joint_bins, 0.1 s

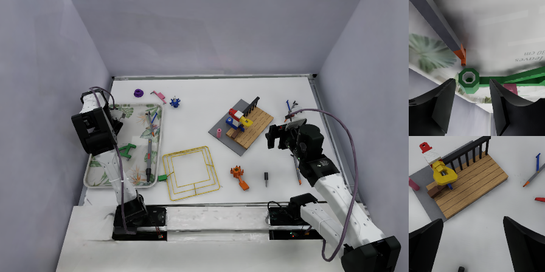R joints 14 41 32 -12 0 0, 279 -233 202, 90 23 -38, 25 -97 0, 82. L joints 23 130 102 -69 -10 38, 329 501 33, -19 11 -98, -28 -96 -6, 47. Camera -173 54 959, 50 0 -87, -1 -100 0

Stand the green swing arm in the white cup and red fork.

128 128 128 128 128 128 255 128 128 128 128 128 128 148
